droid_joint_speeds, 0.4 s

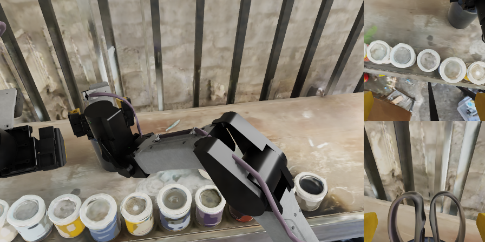R joints 42 130 91 28 33 5, 526 145 174, 98 15 -15, 15 -99 0, 93. L joints 14 76 97 -83 6 12, 271 260 304, 47 1 -88, 1 -100 0, 94. Camera -73 84 679, 69 -18 -70, -26 -97 0

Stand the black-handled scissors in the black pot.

[0.14, -0.37, -0.42, 0.03, 0.13, 0.03, 0.00, 0.00, 0.00, 0.00, 0.00, 0.00, 0.00, 0.00]
